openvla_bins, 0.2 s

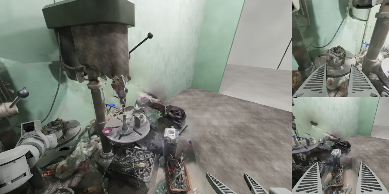R 280 276 404, 1 -6 100, 100 2 0, 119. L -475 189 589, -43 5 90, 88 -19 43, 73. Base. Camera 546, 1 -91 -42

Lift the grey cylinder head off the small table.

128 128 128 128 128 128 253 123 125 134 128 119 124 154 128 128 128
